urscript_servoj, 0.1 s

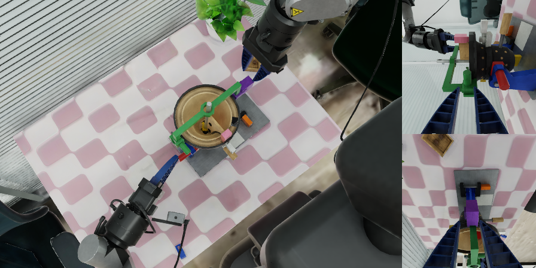R joints -91 -66 86 -97 70 -60 -138, 395 -124 218, -1 28 -96, -100 -5 -1, 32. L joints -8 50 -27 -71 159 69 -51, 337 160 174, 33 -94 1, 1 -1 -100, 23. Camera 153 208 1120, 20 -15 -97, -59 -81 0
servoj([-1.5859, -1.1579, 1.5058, -1.6868, 1.2286, -1.0410, -2.4107]) # right
rq_move(174) # right
servoj([-0.1443, 0.8727, -0.4741, -1.2342, 2.7746, 1.2090, -0.8917]) # left
rq_move(198) # left

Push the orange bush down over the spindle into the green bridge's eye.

servoj([-1.5780, -1.1792, 1.5065, -1.6936, 1.2287, -1.0257, -2.3996]) # right
rq_move(162) # right
rq_move(200) # left
